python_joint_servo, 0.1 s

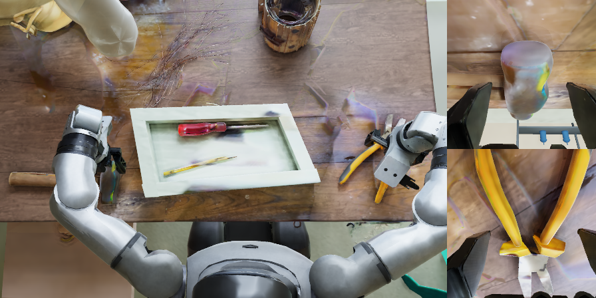R joints -82 -74 98 49 -14 -75 43, 238 -300 43, -11 5 -99, 51 86 -1, 77. L joints -96 70 -115 34 -85 85 -34, 189 314 41, -35 -1 -94, 1 -100 1, 62. Camera 145 -1 858, 12 6 -99, 2 -100 -6
right.servo_j([-1.437, -1.283, 1.719, 0.848, -0.249, -1.311, 0.754])
right.gripper.move(0.077)
left.servo_j([-1.677, 1.230, -2.002, 0.601, -1.477, 1.484, -0.595])
left.gripper.move(0.062)

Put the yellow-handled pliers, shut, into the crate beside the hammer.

right.servo_j([-1.398, -1.258, 1.699, 0.859, -0.316, -1.285, 0.688])
right.gripper.move(0.078)
left.servo_j([-1.632, 1.217, -2.014, 0.634, -1.553, 1.441, -0.527])
left.gripper.move(0.063)
